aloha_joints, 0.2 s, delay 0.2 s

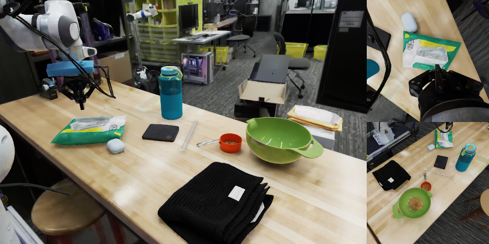R joints 23 11 16 -124 -5 135 -8, 438 354 113, 1 0 -100, -76 64 0, 1. Camera -8 -452 473, 70 54 -46, 60 -80 -3
[0.399, 0.199, 0.284, -2.160, -0.079, 2.355, -0.144, 0.01]

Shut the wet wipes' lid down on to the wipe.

[0.399, 0.224, 0.283, -2.177, -0.093, 2.394, -0.132, 0.01]
